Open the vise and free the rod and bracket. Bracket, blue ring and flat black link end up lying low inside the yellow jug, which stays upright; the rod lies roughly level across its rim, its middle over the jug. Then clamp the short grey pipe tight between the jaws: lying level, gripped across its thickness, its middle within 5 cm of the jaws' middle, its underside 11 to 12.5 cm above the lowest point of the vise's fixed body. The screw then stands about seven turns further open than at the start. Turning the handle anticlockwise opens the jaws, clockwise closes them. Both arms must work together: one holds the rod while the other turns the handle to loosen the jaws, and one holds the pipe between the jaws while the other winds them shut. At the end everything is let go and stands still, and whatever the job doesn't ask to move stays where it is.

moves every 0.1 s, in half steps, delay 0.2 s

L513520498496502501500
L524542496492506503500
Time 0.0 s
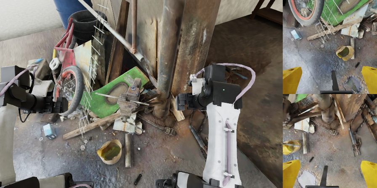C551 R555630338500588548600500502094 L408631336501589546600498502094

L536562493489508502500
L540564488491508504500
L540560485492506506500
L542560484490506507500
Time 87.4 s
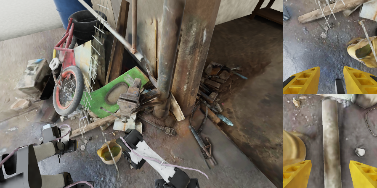C551 R483782338480579559598513516058 L399713324495591541599500512036

hold
hold
hold
R496498501
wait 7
R496520498501498494500
R496542493501496487500
R503566486502494482500
R517582474502492474500
R518574473502494477500
R515558480503496483500
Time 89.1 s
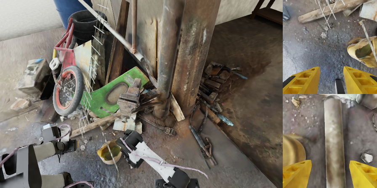C551 R480787340481578559598511517058 L399713324495591541599500512036

R511544488504498488500
R512542489503498491500
R513532487502498492500
R516522484499498491500
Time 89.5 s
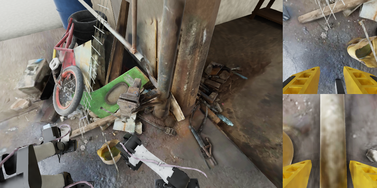C551 R480796339484579560598506519058 L399713324495591541599500512036

R514512486499498491500
R511510488500498493500
R511510488500498493500
R511510488500498493500
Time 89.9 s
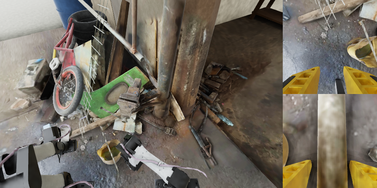C551 R481798338485579559598505519058 L399713324495591541599500512036

R511510488500498493460
R511510488500498493460
R508508487501498494463
R507510486499498496463
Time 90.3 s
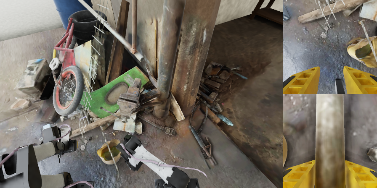C551 R481798338485579560598504519038 L399713324495591541599500512036

R508510487499498496463
R508510487
R508510487
R509484482
R510458476
R515432473497494492490
R504404488498492494490
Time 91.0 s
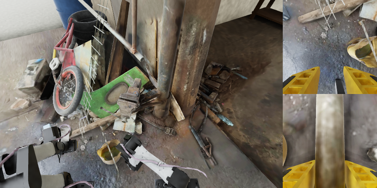C551 R483798337486580559598503519039 L399713324495591541599500512036

R486382512503490498490
R462396533509492506490
R458394538510488508490
R472392526507486503490
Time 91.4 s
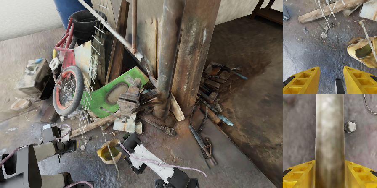C551 R491791327491586551597495524039 L399713324495591541599500512036

R488384515502482496490
R487406521504488499490
R479402526507486503490
R478396524506484501490
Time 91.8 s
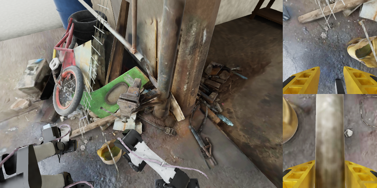C551 R490778326489587547594494533039 L399713324495591541599500512036

R476380521504480499490
R473400528508486504490
R467402529509484506490
R468398524506484506490
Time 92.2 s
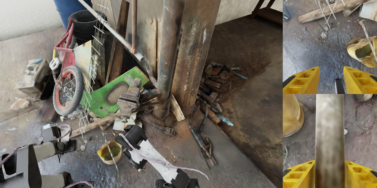C551 R491766324489590543590491542039 L399713324495591541599500512036

R467384519506480506490
R466402525508486509490
R460402530509484511490
R461398524508482509490
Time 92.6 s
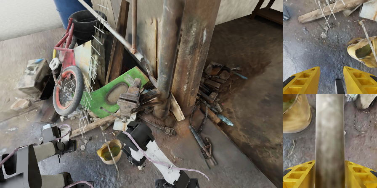C551 R490756323488591539586490550039 L399713324495591541599500512036

R462388518508480509490
R459402525511486512490
R455400526512484514490
R457398519509482511490
